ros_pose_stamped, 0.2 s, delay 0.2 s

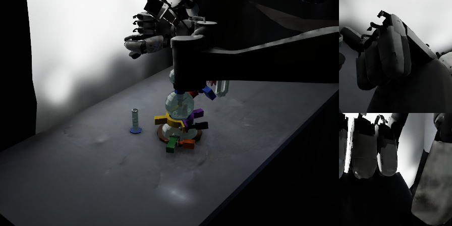R 648 -191 257, 1 -15 -99, -97 -23 2, 30, tips 43 102 69, 46 45 74, 27 74 5, 40 74 -9, 51 73 -27. L 566 156 292, 46 53 -71, 78 -63 4, 24, tips 36 -98 68, 35 -47 70, 12 -75 5, 24 -76 -10, 38 -77 -26. Camera -248 942 737, 56 -66 -51, -76 -65 0
right_pose: {position: {x: 0.6482, y: -0.1910, z: 0.2568}, orientation: {x: 0.781, y: -0.619, z: 0.052, w: 0.055}}
right_gripper: {position: 0.0304}
right_thumb: {thumb_x: 0.0431, thumb_y: 0.1016, thumb_z: 0.0687}
right_index: {index_x: 0.0456, index_y: 0.0452, index_z: 0.0739}
right_middle: {middle_x: 0.0269, middle_y: 0.0744, middle_z: 0.0045}
right_ring: {ring_x: 0.0404, ring_y: 0.0743, ring_z: -0.0088}
right_little: {little_x: 0.0513, little_y: 0.0729, little_z: -0.0271}
left_pose: {position: {x: 0.5665, y: 0.1563, z: 0.2922}, orientation: {x: -0.831, y: -0.406, z: -0.350, w: 0.148}}
left_gripper: {position: 0.0240}
left_thumb: {thumb_x: 0.0358, thumb_y: -0.0977, thumb_z: 0.0684}
left_index: {index_x: 0.0350, index_y: -0.0471, index_z: 0.0701}
left_middle: {middle_x: 0.0123, middle_y: -0.0746, middle_z: 0.0049}
left_ring: {ring_x: 0.0242, ring_y: -0.0764, ring_z: -0.0097}
left_little: {little_x: 0.0380, little_y: -0.0775, little_z: -0.0258}

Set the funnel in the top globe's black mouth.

right_pose: {position: {x: 0.6471, y: -0.1867, z: 0.2610}, orientation: {x: 0.791, y: -0.603, z: 0.068, w: 0.082}}
right_gripper: {position: 0.0349}
right_thumb: {thumb_x: 0.0429, thumb_y: 0.1011, thumb_z: 0.0688}
right_index: {index_x: 0.0456, index_y: 0.0455, index_z: 0.0738}
right_ring: {ring_x: 0.0403, ring_y: 0.0743, ring_z: -0.0089}
left_pose: {position: {x: 0.5578, y: 0.1509, z: 0.2997}, orientation: {x: -0.828, y: -0.387, z: -0.376, w: 0.155}}
left_gripper: {position: 0.0000}
left_thumb: {thumb_x: 0.0357, thumb_y: -0.0984, thumb_z: 0.0686}
left_index: {index_x: 0.0350, index_y: -0.0467, index_z: 0.0703}
left_little: {little_x: 0.0379, little_y: -0.0774, little_z: -0.0259}
